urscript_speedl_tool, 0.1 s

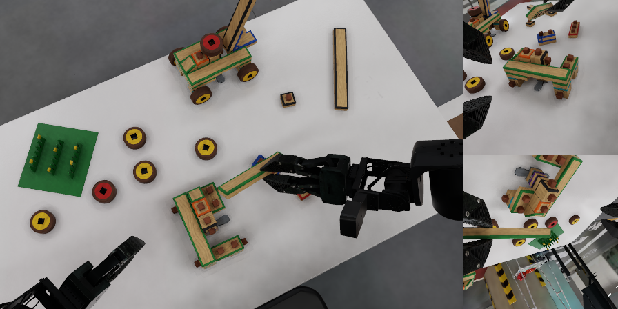R 69 872 247, -90 37 21, -17 -77 62, 16. L -183 863 94, 44 70 56, -55 70 -45, 45. Camera 1004, 0 95 31, 100 0 0

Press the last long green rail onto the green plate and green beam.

speedl(in_tool([0.188, -0.034, 0.054, 0.53, 0.76, -1.23]), a=5) # right
rq_move(255) # right
speedl(in_tool([0.155, -0.203, 0.054, 0.10, 0.23, 1.49]), a=5) # left
rq_move(131) # left
